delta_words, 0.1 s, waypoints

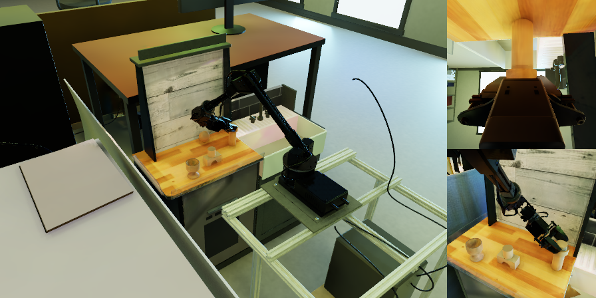R 30 682 1157, 77 51 39, -45 0 89, 40. Camera 766, 0 56 83, 100 0 0

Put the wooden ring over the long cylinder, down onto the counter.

R left 2 down 28 away 1 tipaway 1 close 40
